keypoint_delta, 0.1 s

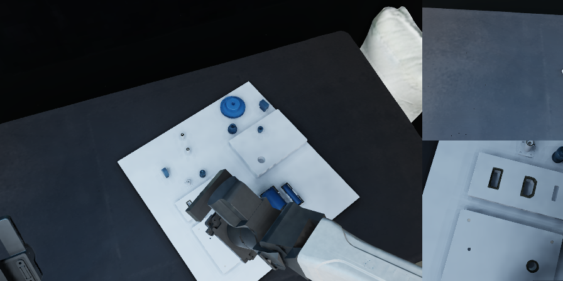R 60 708 145, -33 90 27, 63 -1 78, 13. L -293 547 79, -27 69 67, 92 -2 38, 74. Camera 755, 1 89 46, 100 -1 0

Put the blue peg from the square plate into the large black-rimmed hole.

R498503503511502506495502486 L500500500
